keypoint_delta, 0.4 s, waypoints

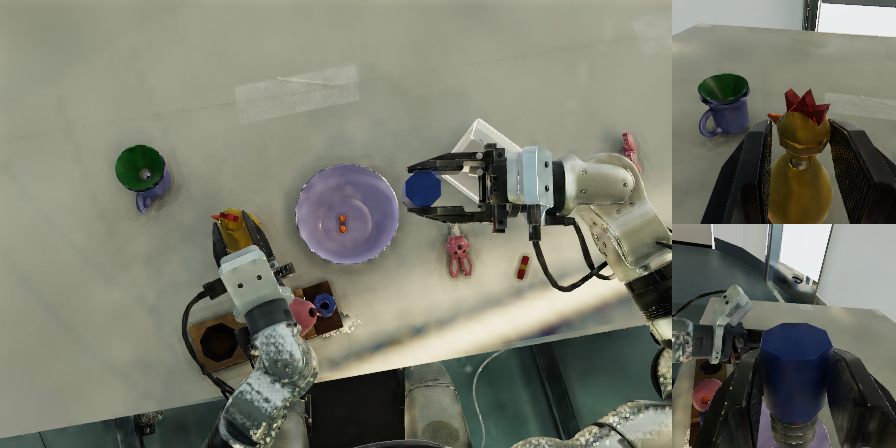R 79 579 160, -100 4 -1, -1 -16 99, 33. L -116 702 153, -40 19 90, 92 1 40, 29. Camera 822, 0 98 22, 100 0 0

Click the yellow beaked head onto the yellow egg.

R500500500499495533500506467 L500506500474500488526500512
